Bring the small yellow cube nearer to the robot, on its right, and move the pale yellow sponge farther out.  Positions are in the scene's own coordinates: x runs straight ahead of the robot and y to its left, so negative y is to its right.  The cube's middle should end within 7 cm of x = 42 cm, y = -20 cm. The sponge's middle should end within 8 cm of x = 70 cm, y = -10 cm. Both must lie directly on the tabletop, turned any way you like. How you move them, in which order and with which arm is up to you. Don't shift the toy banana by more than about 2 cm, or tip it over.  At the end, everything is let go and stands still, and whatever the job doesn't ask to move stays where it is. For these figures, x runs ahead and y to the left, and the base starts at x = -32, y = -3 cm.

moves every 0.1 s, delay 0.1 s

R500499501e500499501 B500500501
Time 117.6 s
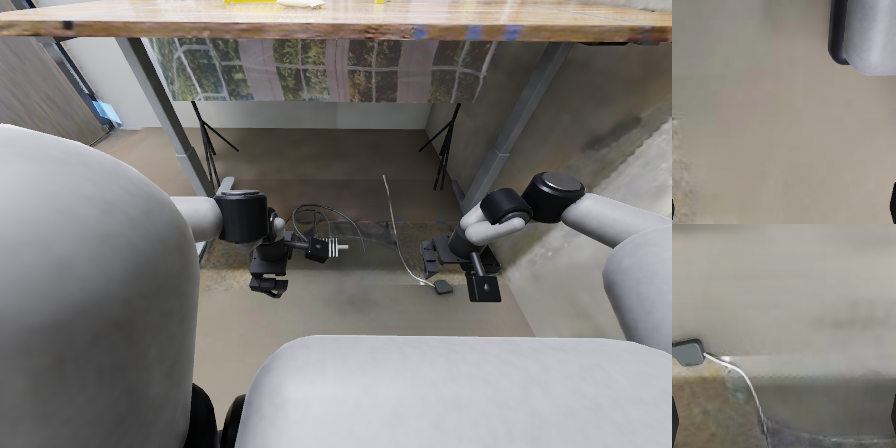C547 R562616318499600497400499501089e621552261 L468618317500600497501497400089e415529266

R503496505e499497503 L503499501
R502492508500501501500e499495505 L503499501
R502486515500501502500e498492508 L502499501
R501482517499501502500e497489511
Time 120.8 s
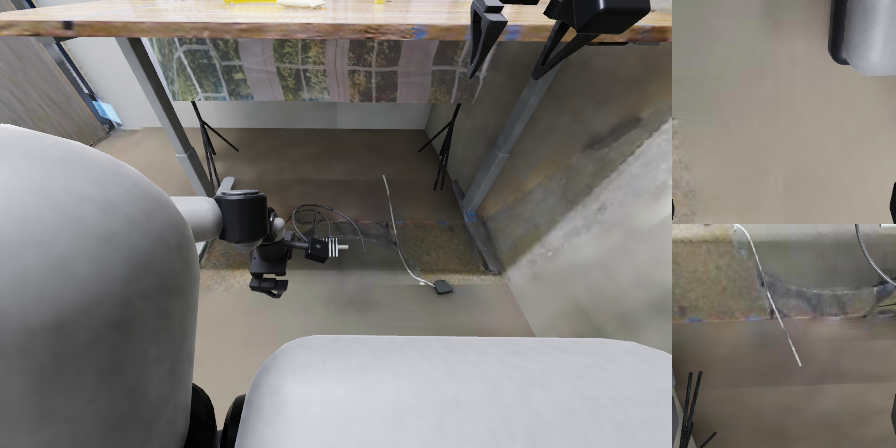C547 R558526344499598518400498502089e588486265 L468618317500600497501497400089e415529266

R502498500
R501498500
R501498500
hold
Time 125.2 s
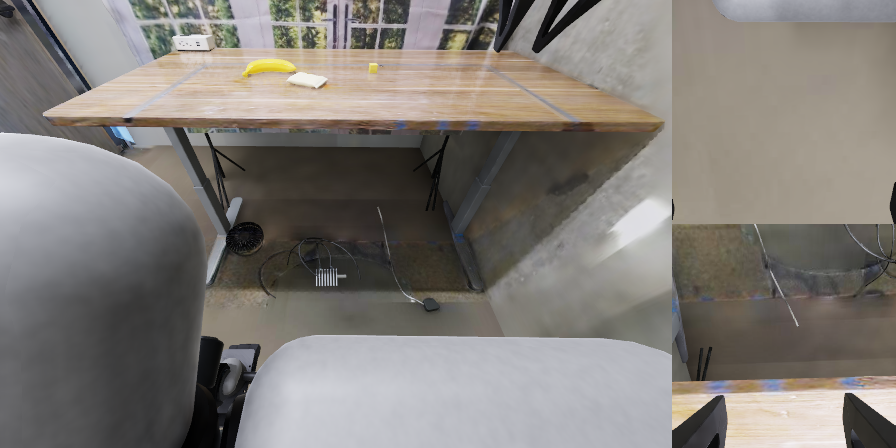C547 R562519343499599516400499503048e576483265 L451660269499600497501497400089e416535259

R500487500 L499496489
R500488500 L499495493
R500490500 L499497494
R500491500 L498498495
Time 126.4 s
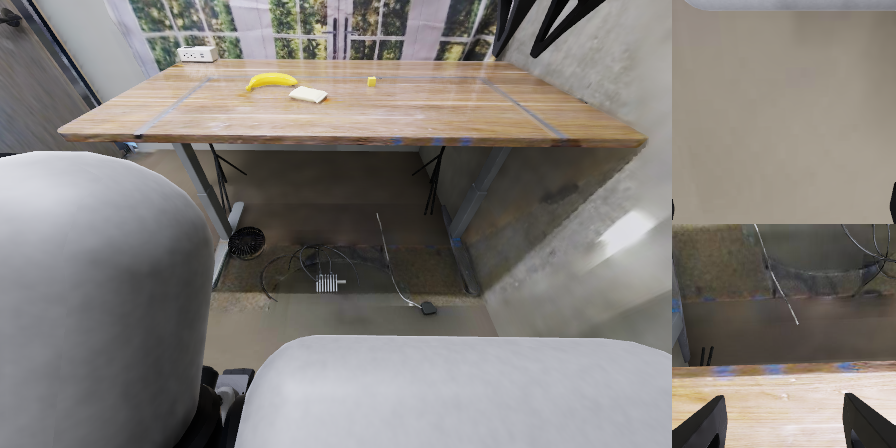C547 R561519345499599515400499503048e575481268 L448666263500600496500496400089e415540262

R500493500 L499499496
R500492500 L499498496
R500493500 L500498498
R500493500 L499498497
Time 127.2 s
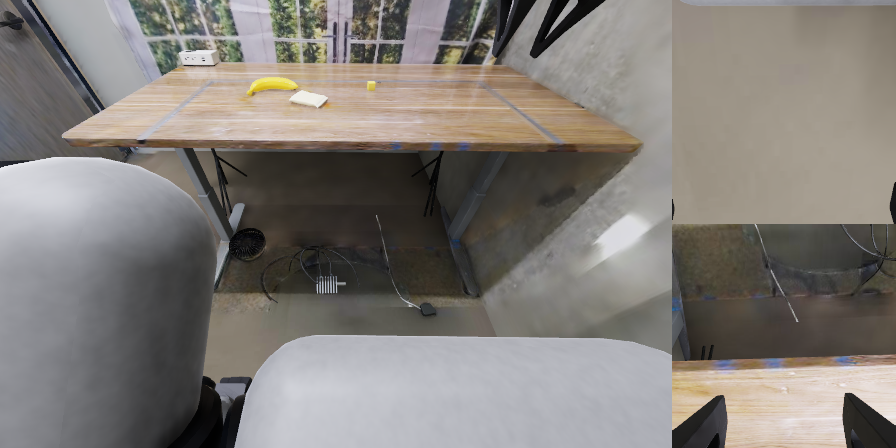C546 R561517345499599515400498502048e577481268 L448668258499600496501496400089e416541260

L502500503
L502500502
hold
hold
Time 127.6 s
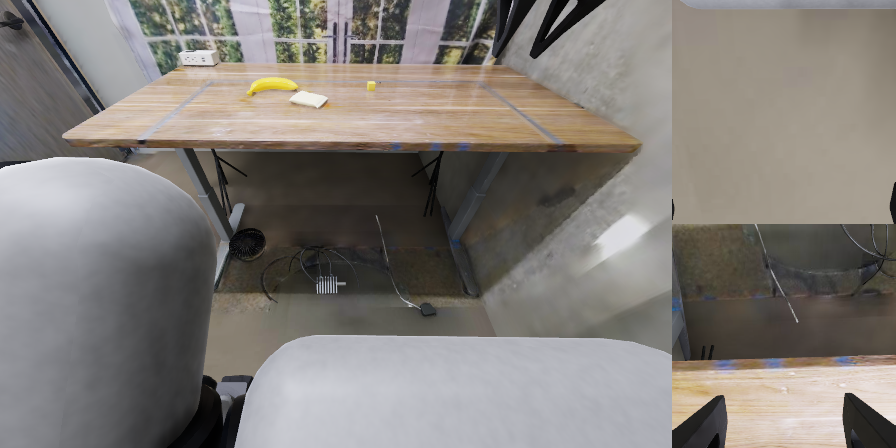C546 R561518345499599514400499502048e577481268 L448668259500600497501497400089e416542260

hold
hold
B505500500
B510501501
B515502500
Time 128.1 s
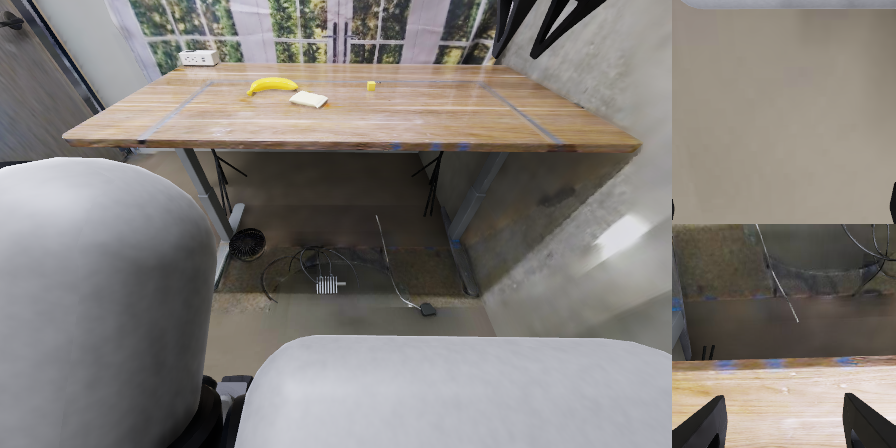C546 R561518345499599514400499502048e577481269 L448668259500600497501497400089e416542261

B518503500
B519503500
B519503500
B519503500
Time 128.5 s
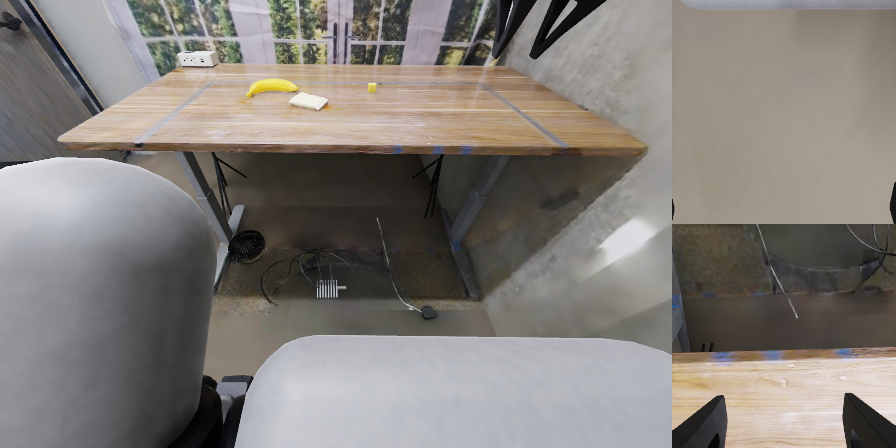C547 R558524344499599514400499503048e572487266 L444675260500600497499497400089e412548261

B519504500
B519504500
B519504500
B519504500
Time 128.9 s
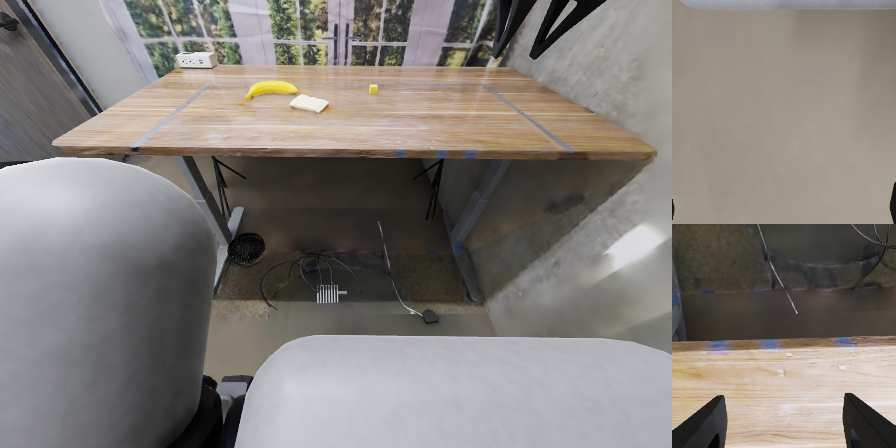C547 R562518343499599514400499502048e577481266 L449669258500600497500497400089e417542259

B519503500
B519503500
B519503500
B519504500
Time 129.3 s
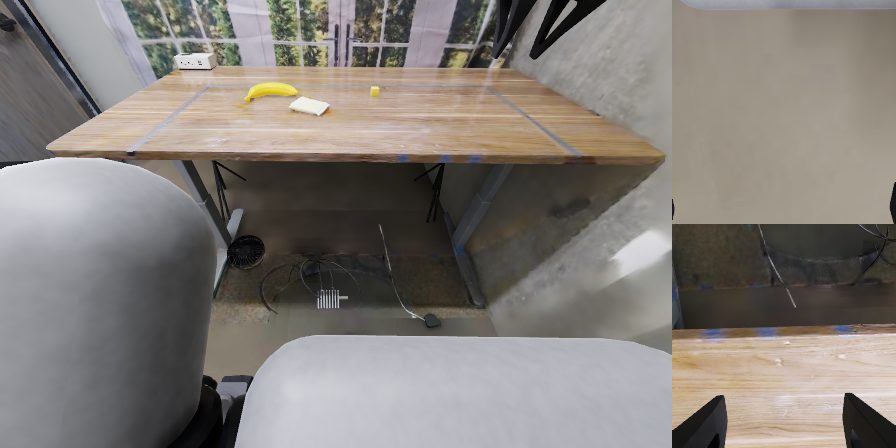C547 R561520347499599514400499503048e575483270 L447670262500600497500497400089e415544264

B519504500
B519504500
B519504500
B519503500
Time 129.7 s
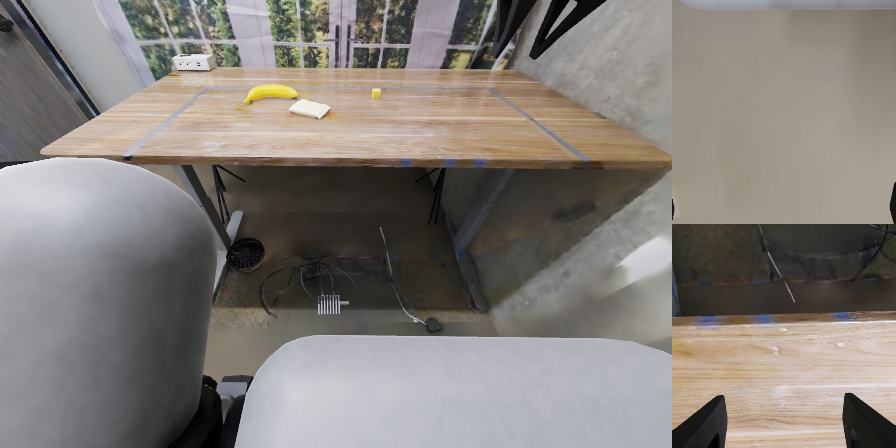C546 R559518346499599514400499503048e574481269 L446668262500600497500497400089e414542263

B519503500
B519503500
B519504500
B518504500
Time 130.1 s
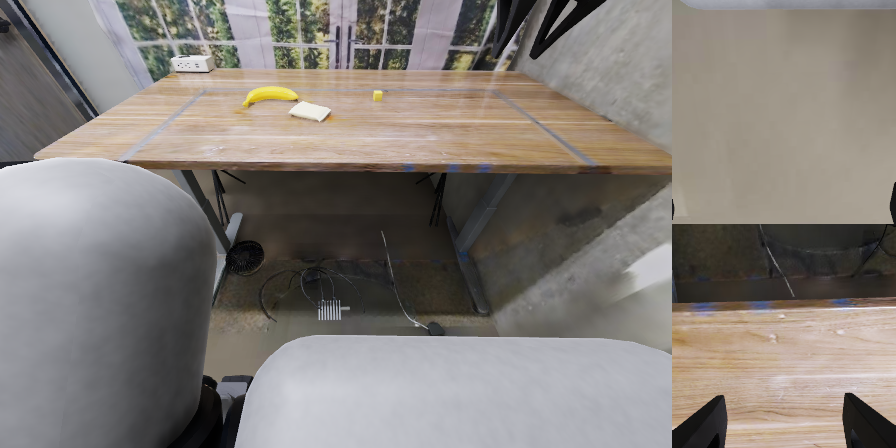C547 R558520348499599514400499502048e574483271 L445670263500600497501497400089e413544264

B518504500
B519504500
B519503500
B519503500
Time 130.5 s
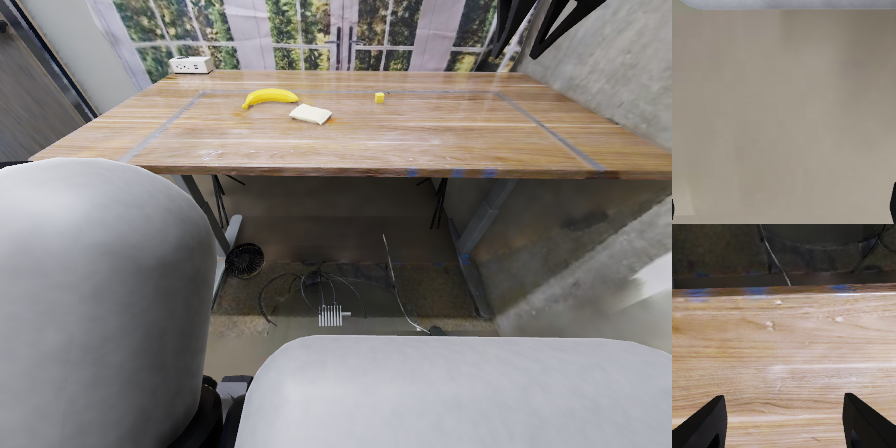C547 R557520350499599514400499502048e572483273 L444671264500600497501497400089e412544266

B519503500
B519504500
B519504500
B519504500
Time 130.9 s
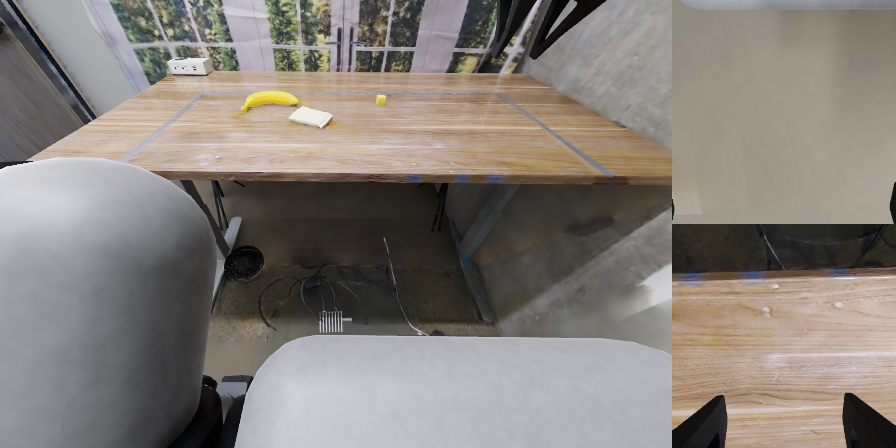C546 R558519347499599514400499503048e573481270 L444669263500600497500497400089e412543264

B519504500
B519503500
B519503500
B519503500
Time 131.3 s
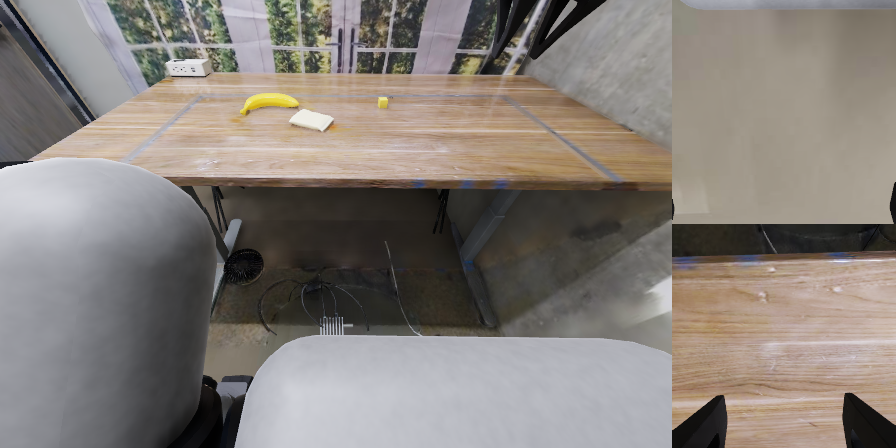C547 R562521348499599514400499503048e577484271 L449671263500600497500497400089e416545265

B519504500
B519504500
B519504500
B519504500
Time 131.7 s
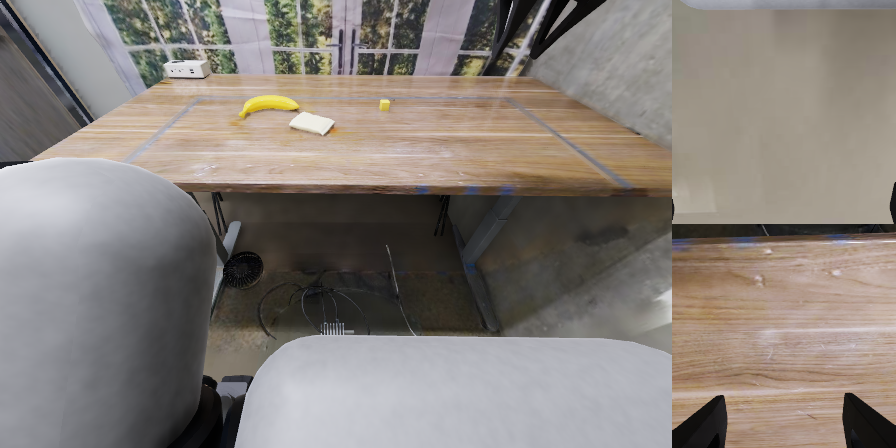C547 R561519346499599514400499503048e576482269 L447669262500600497500497400089e415543263

B519503500
B519503500
B519503500
B519504500
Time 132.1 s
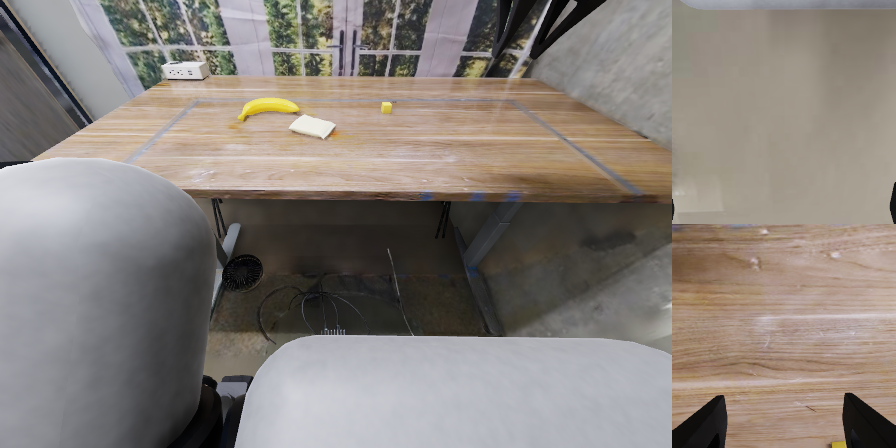C547 R560523347499599514400499502048e575486270 L447673261500600497501497400089e415547262

B519504500
B519504500
B518504500
B518503500
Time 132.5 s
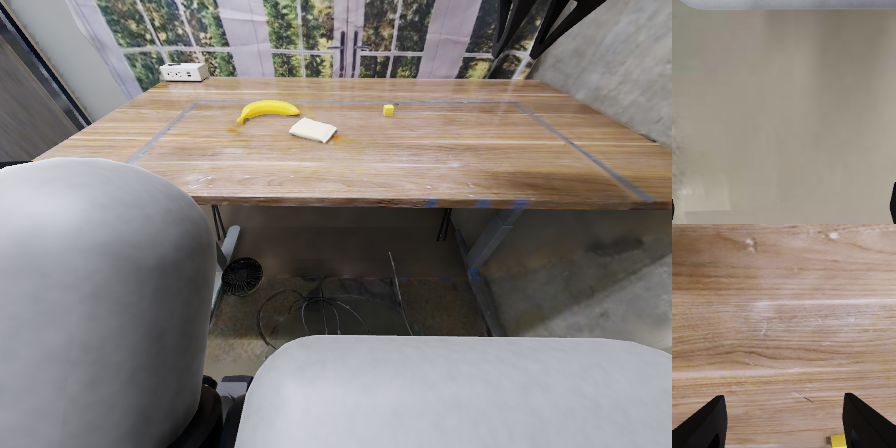C546 R559521351499599514400499501048e575483274 L447671264500600497501497400089e415545265

B518503500
B519503500
B519504500
B519504500
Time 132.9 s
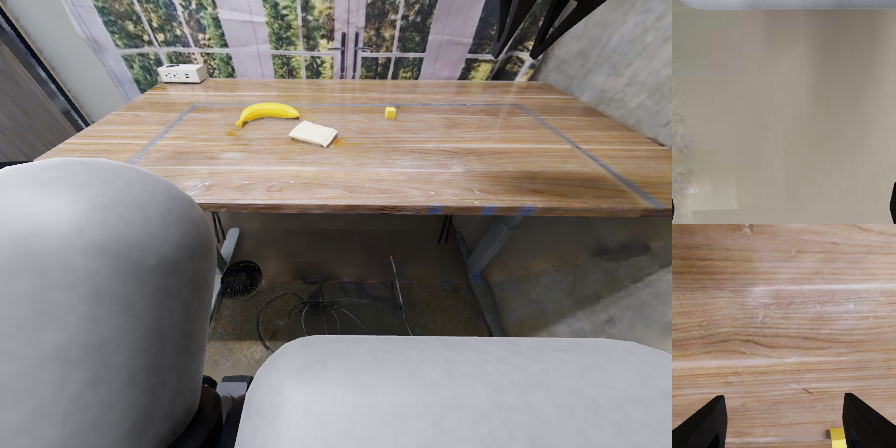C547 R557522349499599514400499503048e572485272 L444672264500600497500497400089e412546266

B519504500
B519504500
B519503500
B519503500
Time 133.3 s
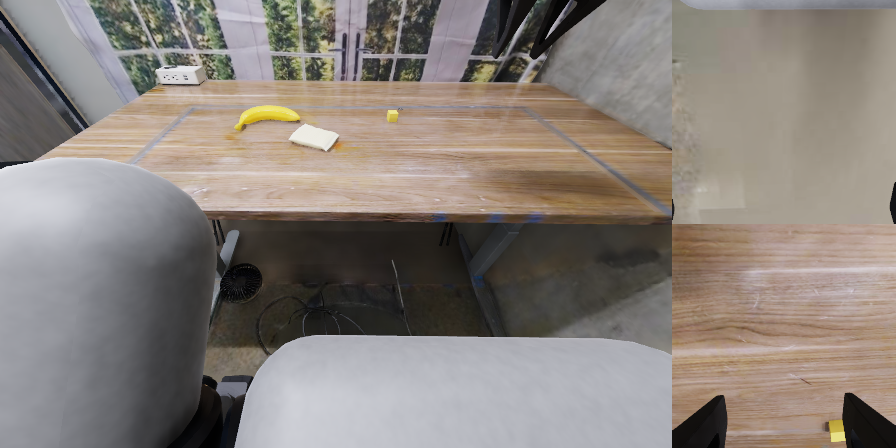C547 R559519346499599514400499501048e575482269 L446670260500600497501497400089e414543261

B519503500
B519504500
B519504500
B519504500
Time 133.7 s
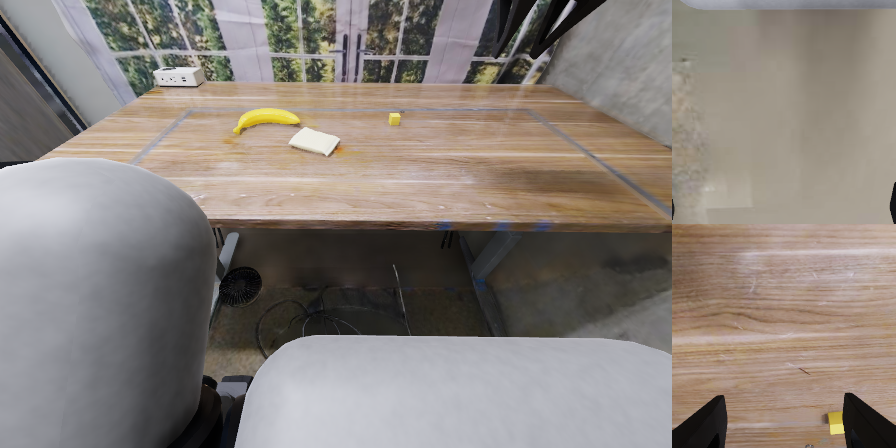C547 R559521348499599514400499503048e574483271 L445671263500600497500497400089e413545265

B519504500
B519503500
B519503500
B519503500
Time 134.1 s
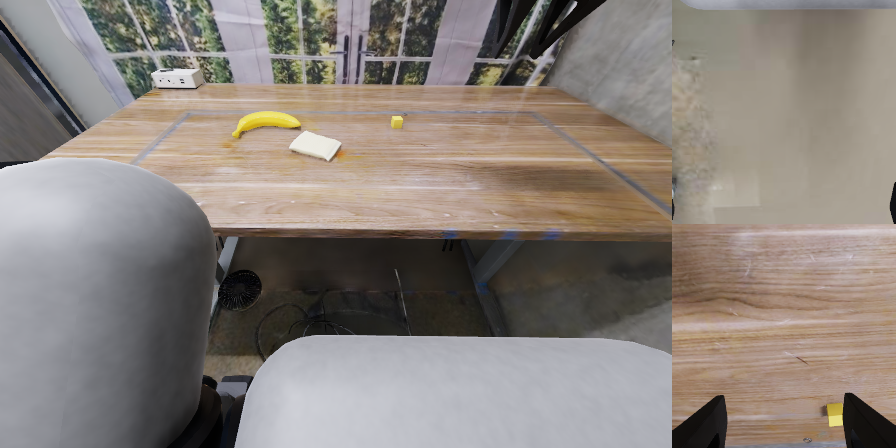C547 R564520348499599514400499502048e579482270 L451670262500600497501497400089e419544264

B519504500
B519504500
B519504500
B519504500
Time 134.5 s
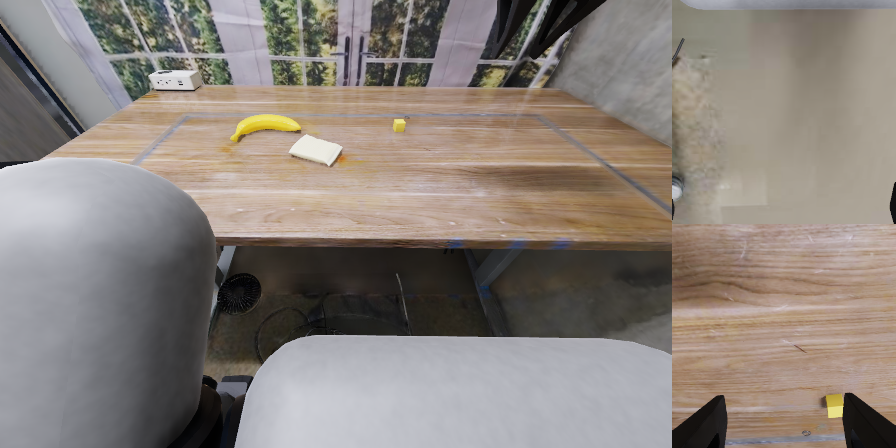C547 R562519346499599514400499502048e577482269 L449669261500600497500497400089e416543262

B519503500
B519503500
B519503500
B519504500
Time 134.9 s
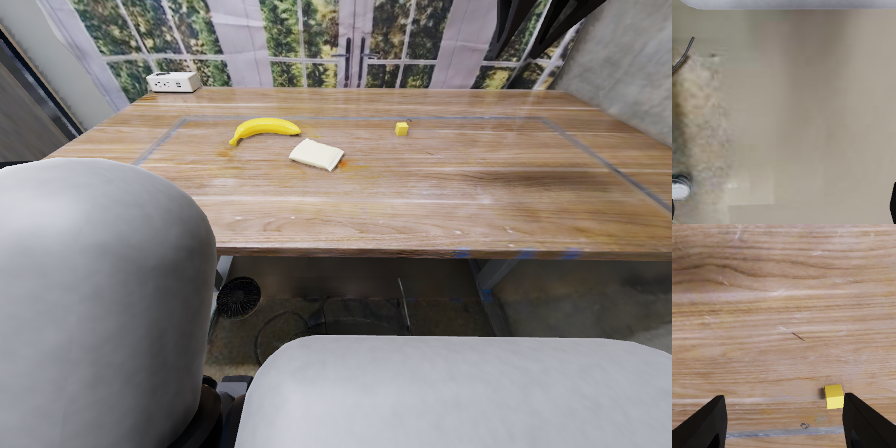C546 R560516348499599514400499503048e575479271 L446667264500600497500497400089e414540265

B519504500
B519504500
B519504500
B519503500
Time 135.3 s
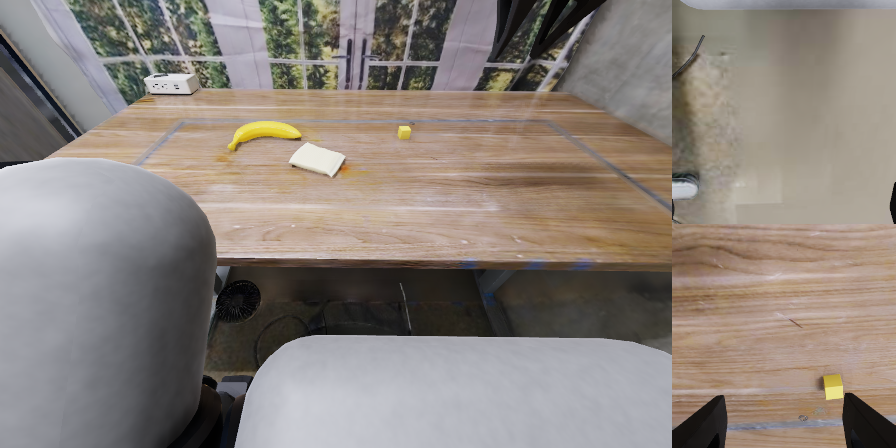C547 R563518343499599514400499502048e578481266 L450669257500600497501497400089e418542258

B519503500
B519503500
B519504500
B518504500
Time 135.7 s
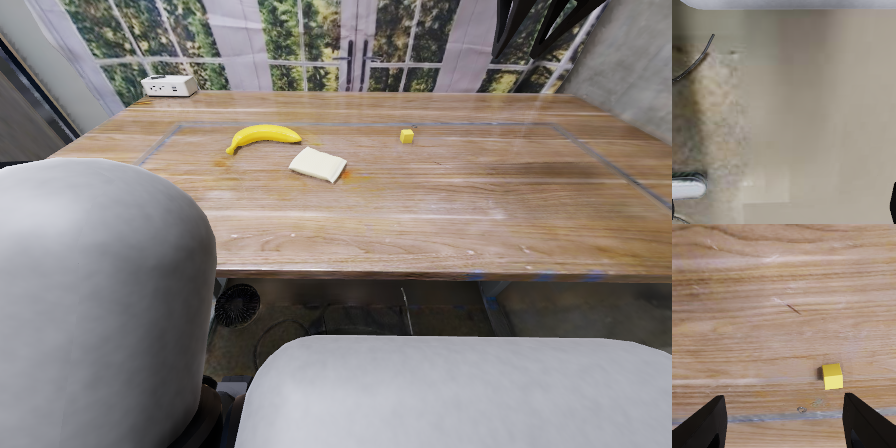C546 R556517348499599514400499504048e570480271 L441667265500600497499497400089e409541267

B518504500
B518504500
B519503500
B514503500
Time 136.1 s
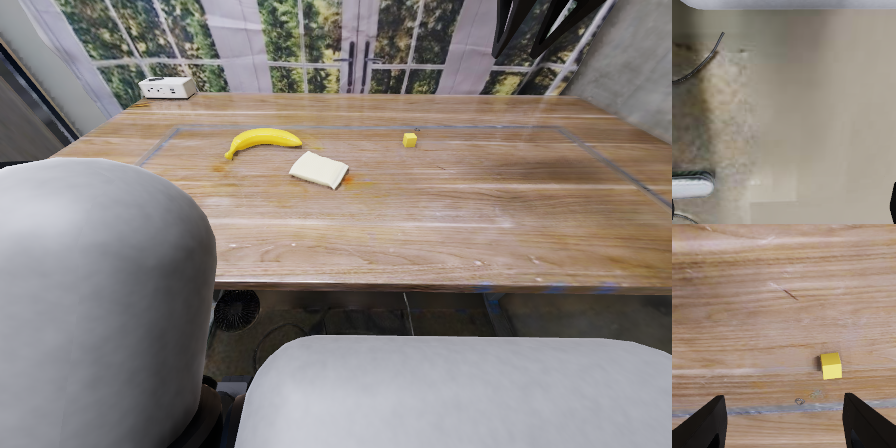C547 R556522345499599514400499502048e571485268 L443672260500600497501497400089e411546261

B509502500
hold
hold
hold
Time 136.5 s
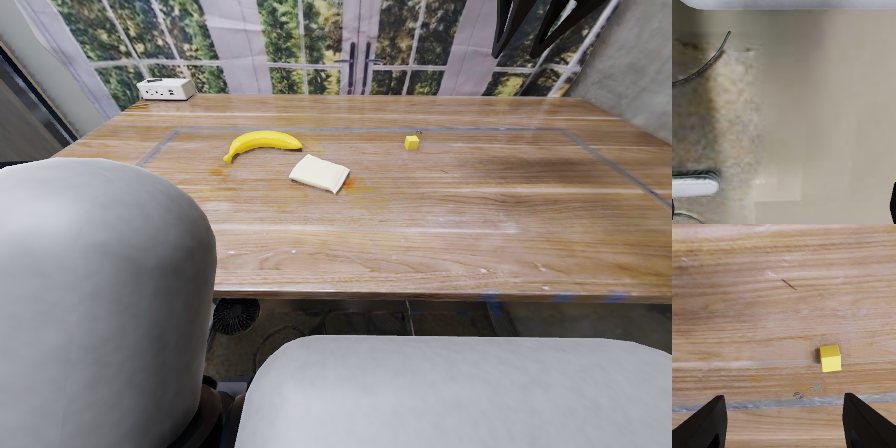C546 R559518345499599514400499502048e575481268 L446668260500600497501497400089e414542261

hold
R499500500e499499501
R498504501499500500500e500500503
R497510503498500499500e501502506
R495517504496499499500e502504509
R494522506495499500500e503506512
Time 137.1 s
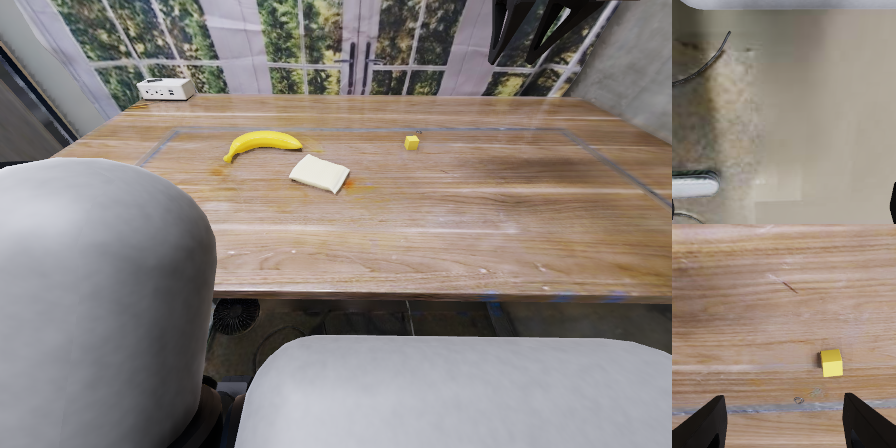C546 R558521346500599512400499501048e575482270 L446668260500600497501497400089e414542261

R495526508496499499500e503507513
R493529509496499499500e504508514
R491530510496499499500e504510515
R490531512497499499500e505511517
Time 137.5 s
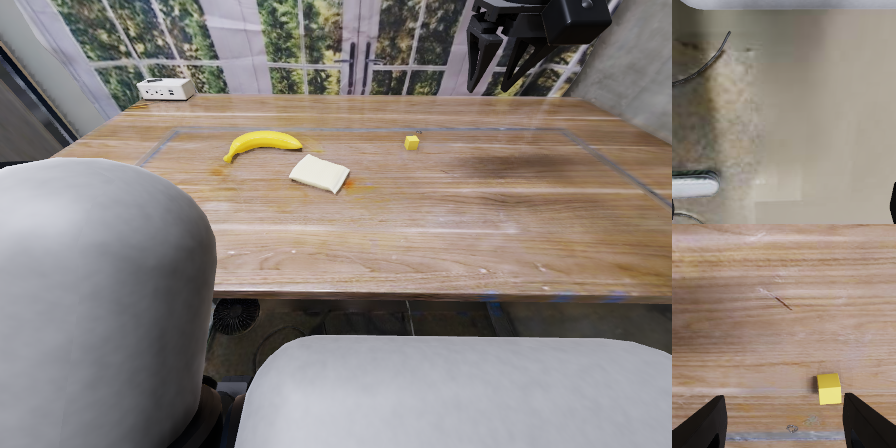C546 R556532349502600507400502499048e577485275 L446668260500600497501497400089e414542261

R490533513498498499500e505512517
R490533515500498500500e506513517
R491532517501498500500e506514517
R491529519502498501500e506516517
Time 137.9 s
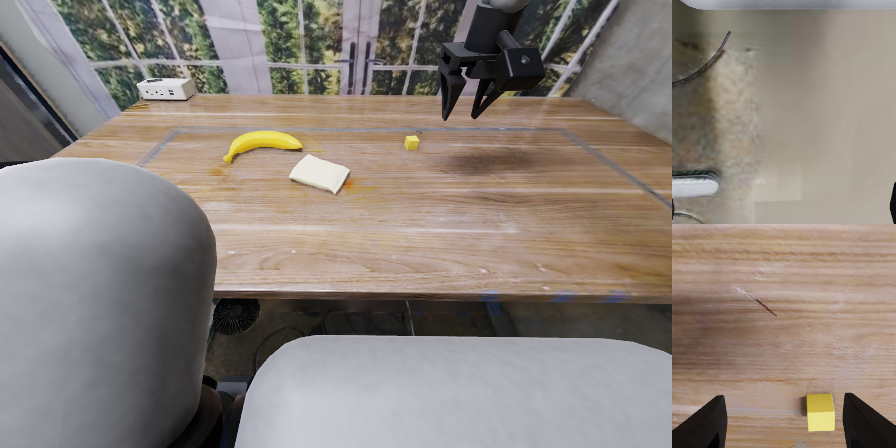C546 R552545355503600507400503495048e579490281 L446668260500600497501497400089e414542261

R492527521504499501500e506516516
R490526521505498502500e506516515
R490523522505498502500e506517514
R492520524506498502500e506517514
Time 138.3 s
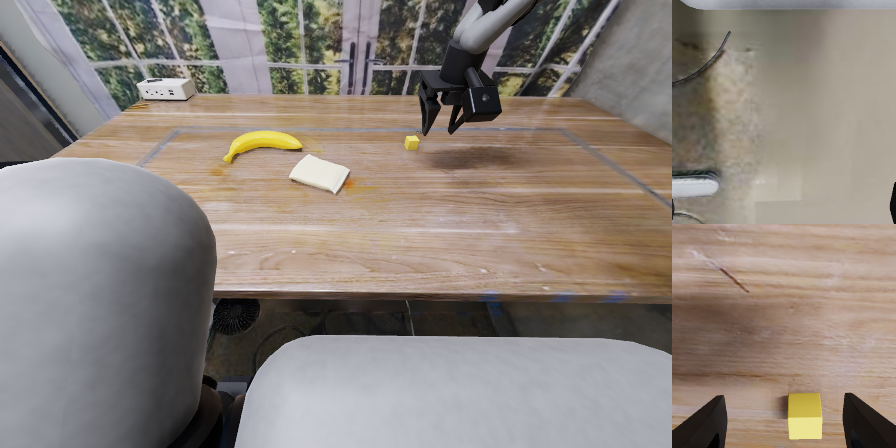C546 R549554364501599515400502493048e581497287 L446668260500600497501497400089e414542261

R492517523507498503500e505516512
R492515521507498503500e505514510
R494510520507499502500e504513508
R495508518506499502500e504511507
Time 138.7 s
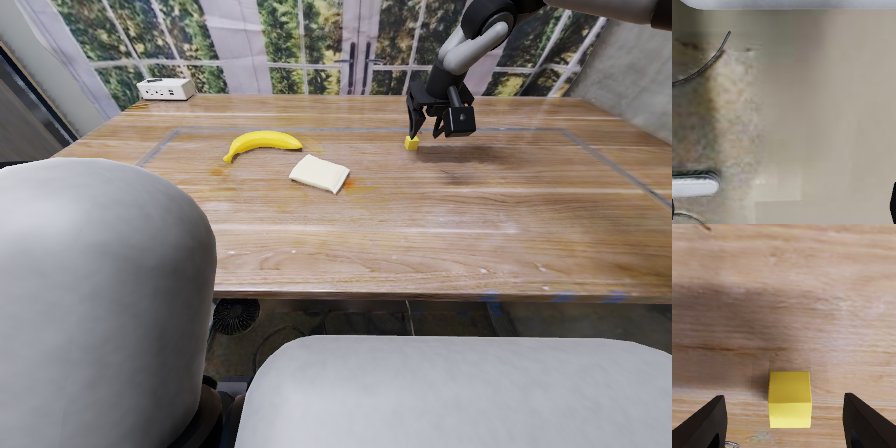C546 R546560373498597525401501490048e583502291 L446668260500600497501497400089e414542261

R495506514505499503500e503509506
R497504511503500502500e502507504
R498501507e501504503
R500500504e500501501
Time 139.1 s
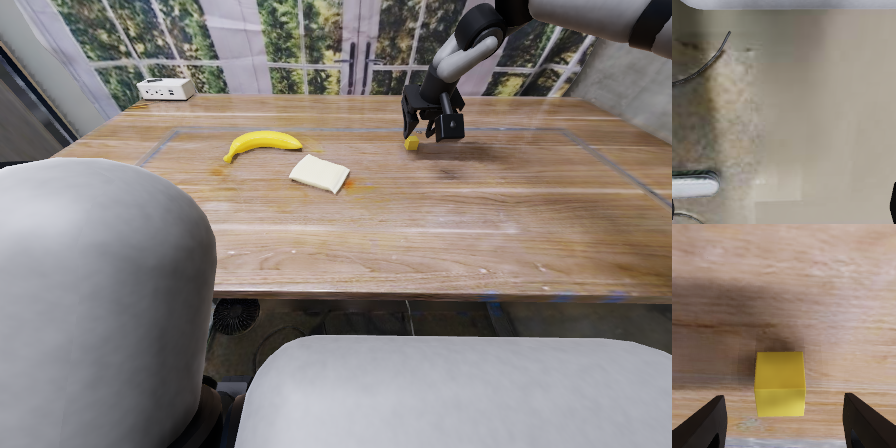C546 R544562377495595529401498488048e584506293 L446668260500600497501497400089e414542261

hold
hold
R502500501
R502500501
hold
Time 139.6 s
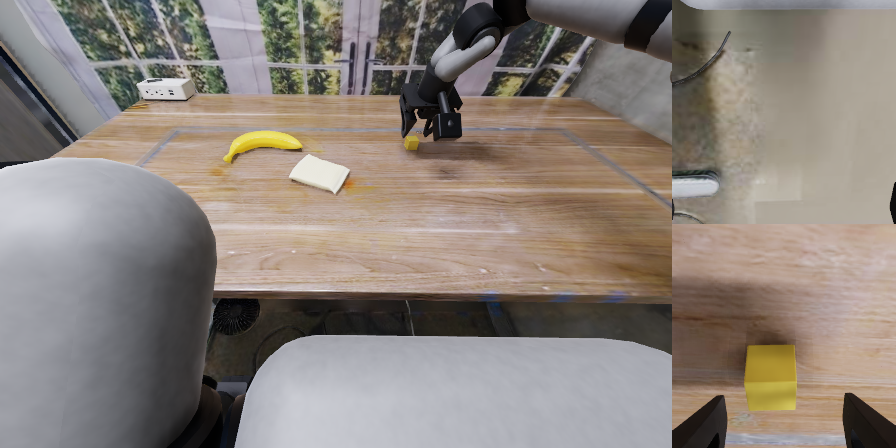C546 R544562378495595530401498488048e584507294 L446668260500600497501497400089e414542261

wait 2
R501508504501499500500e502505502
R504525511e502516509
R503531511e502521511
R498520505e500513507
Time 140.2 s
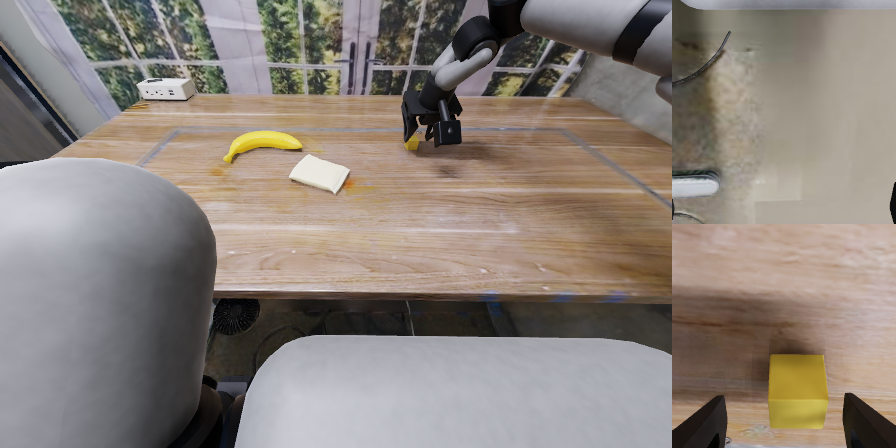C546 R547570381497595530401501488048e584509295 L446668260500600497501497400089e414542261

R496504501
R496500500
hold
hold
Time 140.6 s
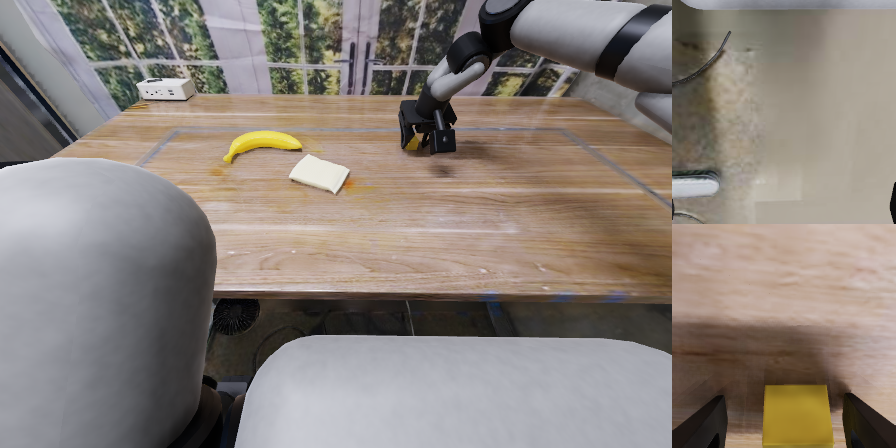C546 R546570381496595531401499488048e585512296 L446668260500600497501497400089e414542261

R499499500500500501495
R499499500500499501495
R500499500500500500490
R501500500500500500490
R500499500500500500490
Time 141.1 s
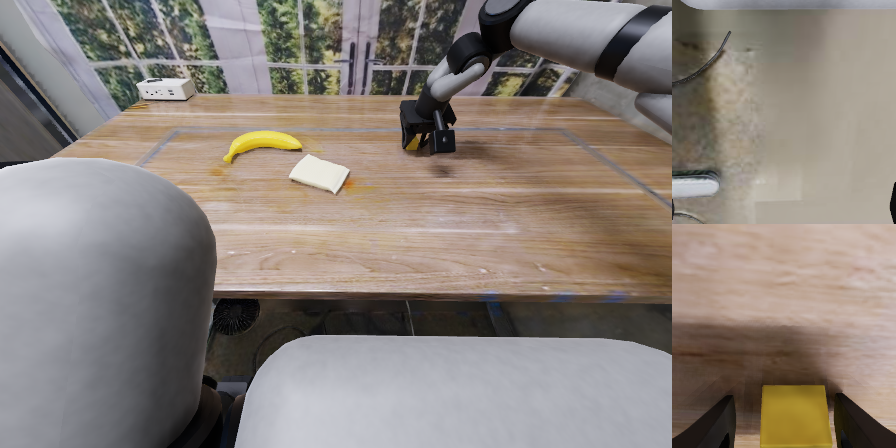C546 R546570381495595531401499487035e585512296 L446668260500600497501497400089e414542261

R500499500500500500490
R500499500500500500490
R501499500500500500490
R500499500500500500490
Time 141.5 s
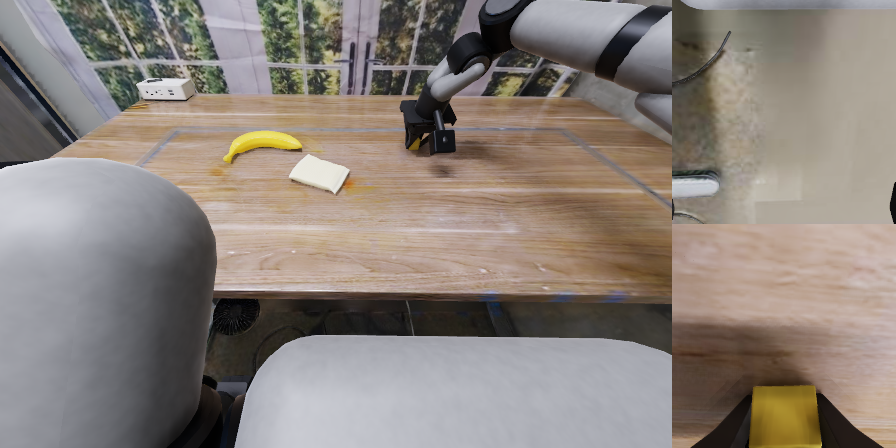C546 R546570381495595531401499488023e585512296 L446668260500600497501497400089e414542261

R500500500500500500490
R500499500500500500495
R500499500500500500495
R500500500500500500495
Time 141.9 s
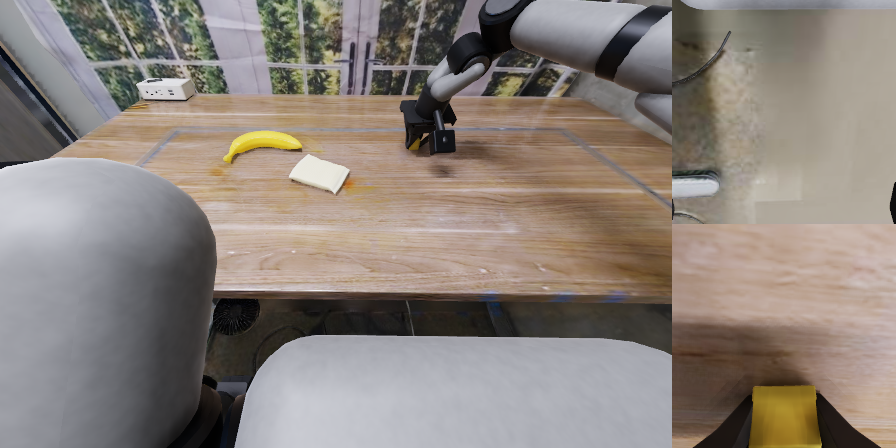C546 R546570381495595531401499488023e585511296 L446668260500600497501497400089e414542261

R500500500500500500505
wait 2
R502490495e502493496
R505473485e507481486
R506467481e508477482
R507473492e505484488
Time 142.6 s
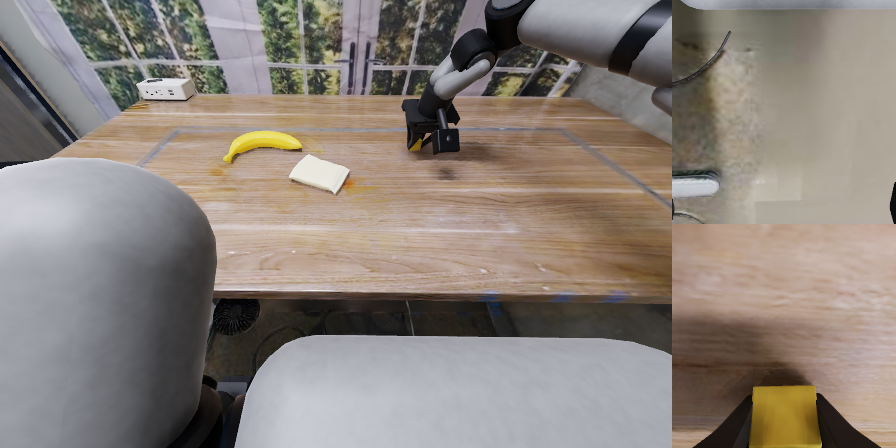C546 R546565377494595529401497488023e586509294 L446668260500600497501497400089e414542261

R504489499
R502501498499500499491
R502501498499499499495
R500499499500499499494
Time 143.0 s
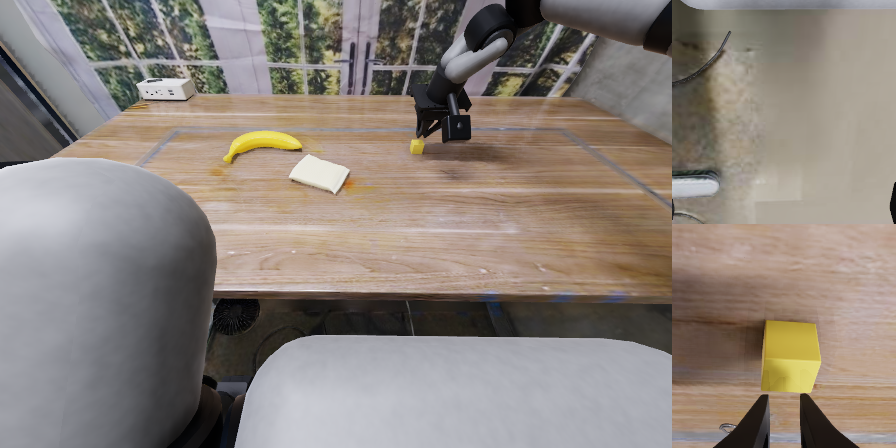C546 R548562377494595531401498488008e587506291 L446668260500600497501497400089e414542261

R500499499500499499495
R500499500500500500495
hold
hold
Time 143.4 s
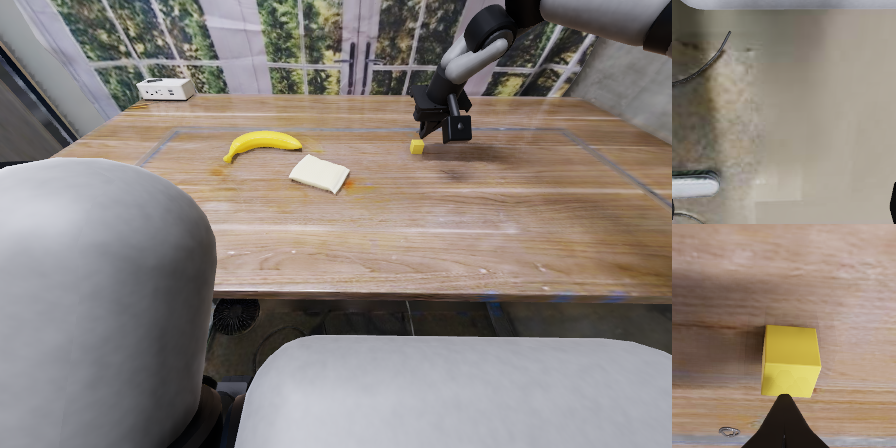C546 R548562377494595531401498488000e587506291 L446668260500600497501497400089e414542261

hold
R500499500500500499540
R500499500500500500540
R499499500500500500538
R500499499500500500518
R500498500500500500507
